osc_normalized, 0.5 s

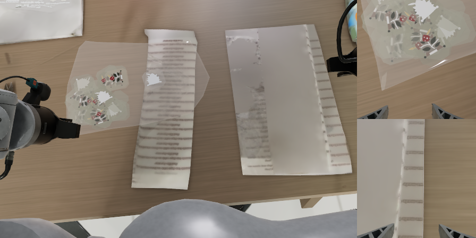R 422 -531 129, 39 1 -92, 3 -100 0, 30. L 328 56 132, 38 -9 -92, -23 -97 0, 30. Camera -16 -208 850, 44 4 -90, -4 -100 -6

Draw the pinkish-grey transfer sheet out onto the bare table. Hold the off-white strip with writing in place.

done
